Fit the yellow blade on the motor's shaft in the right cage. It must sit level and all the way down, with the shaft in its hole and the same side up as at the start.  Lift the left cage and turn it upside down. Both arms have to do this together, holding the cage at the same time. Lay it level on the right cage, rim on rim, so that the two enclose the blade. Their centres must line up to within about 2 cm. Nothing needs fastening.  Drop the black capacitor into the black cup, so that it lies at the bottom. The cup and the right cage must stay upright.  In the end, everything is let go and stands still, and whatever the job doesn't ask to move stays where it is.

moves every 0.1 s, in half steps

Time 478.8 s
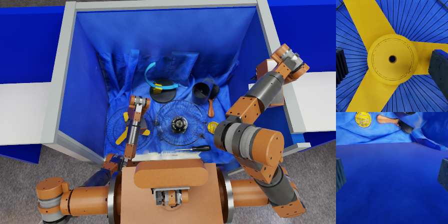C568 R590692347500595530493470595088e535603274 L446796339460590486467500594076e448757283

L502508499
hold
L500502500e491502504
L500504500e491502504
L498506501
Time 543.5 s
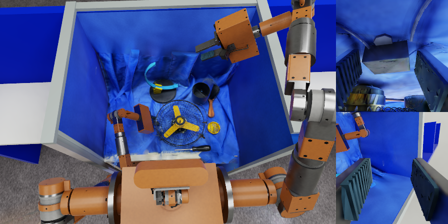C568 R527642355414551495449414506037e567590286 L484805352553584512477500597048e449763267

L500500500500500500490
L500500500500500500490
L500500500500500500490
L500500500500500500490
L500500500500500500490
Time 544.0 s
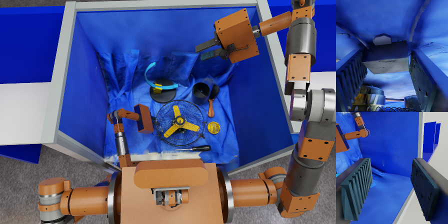C568 R527642355414551495449414506037e567590286 L484805352553584512477500597039e449763267

L500500500500500500495
L500500500500500500495
L500500500500500500495
L500500500500500500505
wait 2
L486476520505500502500e495496515
L454414569520500512500e487486556
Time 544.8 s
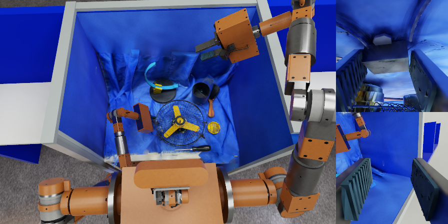C568 R527642355414551495449414506037e567590286 L481801355551585515477497597040e448762270

L420344616534498521500e478472599
L405302627542494525500e471458618
L414306604539492524500e473454609
L443364563525494516500e481464574
L477442524511498506500e493484531
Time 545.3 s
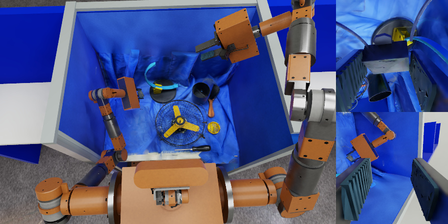C568 R527642355414551495449414506037e567590286 L463761379535584541476466591040e443753293

L496488506
hold
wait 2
L512498504501500497500e501498502
L546488514502504495500e503494507
L589476526505510492500e507484519
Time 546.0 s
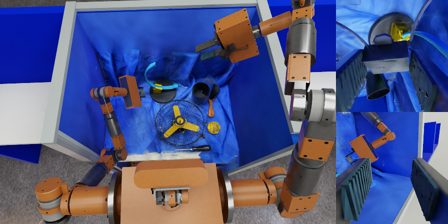C568 R527642355414551495449414506037e567590286 L469759381537583541477465591040e443752295

L633466533506512489500e508478527
L667464528503514486500e511472534
L690468515501516485500e513466538
L701482498496514484500e513462540
L697500484490510485500e512458542
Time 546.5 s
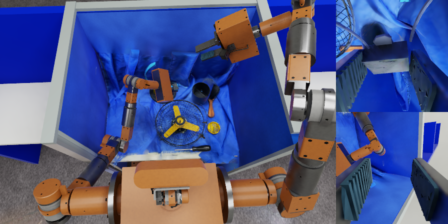C568 R527642355414551495449414506037e567590286 L516753385554576536482468593040e446744304

L679520476484504487500e512454542
L653540475479496491500e512452542
L620556484476488494500e511450541
L586566501476480494500e509450539
L552568519478472498500e507452536
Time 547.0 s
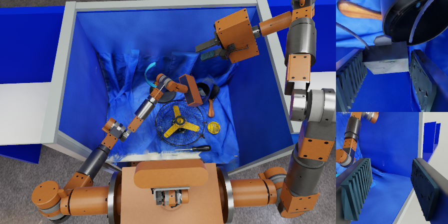C568 R527642355414551495449414506037e567590286 L550766382558577527469490595039e449732314

L523564536483468500500e508454531
L504550550487468499500e506460526
L489540554490472497500e504466522
L486524546495478498500e502474516
L487514528498486501500e504484509
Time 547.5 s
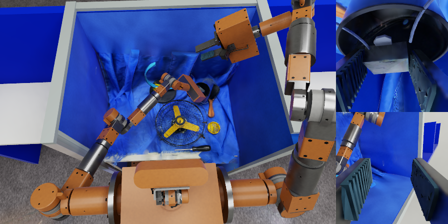C568 R527642355414551495449414506037e567590286 L550777393552579533446500584039e450723320

L495504510e503492503
hold
hold
hold
hold
L500498500500500500514
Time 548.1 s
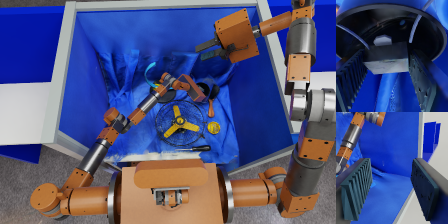C568 R527642355414551495449414506037e567590286 L549777394551579533445500584042e450722320

L500500500500500500514
L500500500500500500508
hold
hold
hold
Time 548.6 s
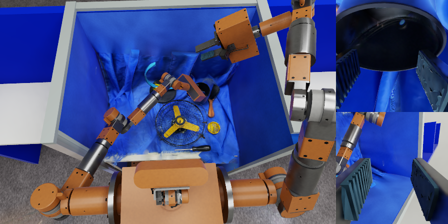C568 R527642355414551495449414506037e567590286 L549777394551579533445500584053e450723320

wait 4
L503494490498502501500e501502497
L510476466497508499500e500510494
L513450446497514499500e497522486
L499426441497514499500e497530482
L473406452501510497500e494536479
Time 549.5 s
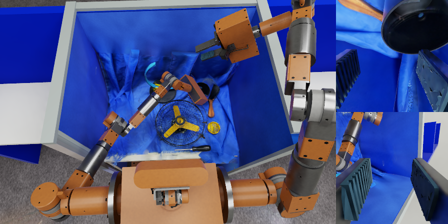C568 R527642355414551495449414506037e567590286 L552767383554580527453502588053e450726318

L439400474503502497500e491538476
L411408496503492497500e493536475
L397424510502486499500e494530479
L404448511500484500500e494522483
L437472509499488498500e496514489
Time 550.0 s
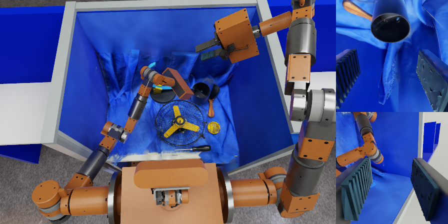C568 R527642355414551495449414506037e567590286 L528745382552579533447500585053e448734312

L475490503e498506494
L496498500
hold
hold
hold
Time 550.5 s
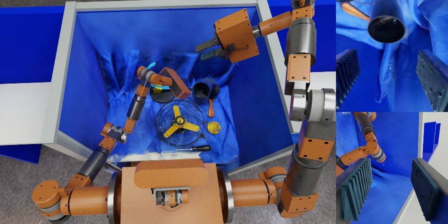C568 R527642355414551495449414506037e567590286 L526744382552579533445500584053e448735311

hold
hold
hold
hold
hold
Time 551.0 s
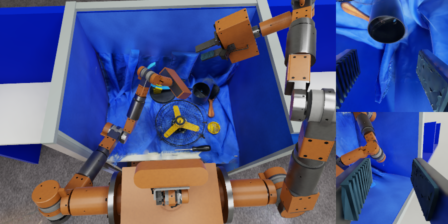C568 R527642355414551495449414506037e567590286 L526744382552579533445500584053e448735311

hold
hold
hold
hold
hold
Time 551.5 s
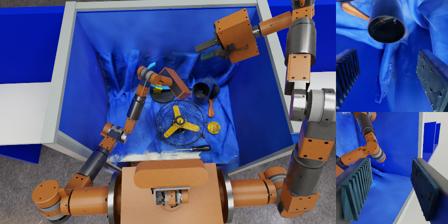C568 R527642355414551495449414506037e567590286 L526744382552579533445500584053e448735311

done
